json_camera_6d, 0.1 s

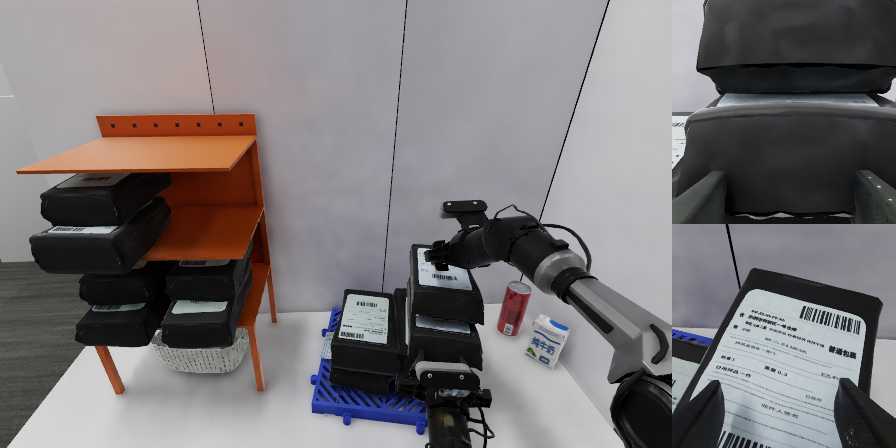R 226 66 686, -9 22 97, 99 -7 10, 55. L 187 241 618, 19 -41 89, 98 10 -16, 58. Camera 683, -1 -89 -45
{"right": {"position": [0.226, 0.066, 0.686], "rotation": [-0.094, -0.973, 0.210, 0.992, -0.073, 0.105], "gripper": 0.055}, "left": {"position": [0.187, 0.241, 0.618], "rotation": [0.019, -0.905, -0.425, 0.982, 0.097, -0.162], "gripper": 0.058}}

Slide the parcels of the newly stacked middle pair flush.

{"right": {"position": [0.218, 0.063, 0.692], "rotation": [-0.103, -0.975, 0.198, 0.990, -0.081, 0.118], "gripper": 0.055}, "left": {"position": [0.189, 0.241, 0.628], "rotation": [0.022, -0.903, -0.429, 0.980, 0.104, -0.168], "gripper": 0.058}}
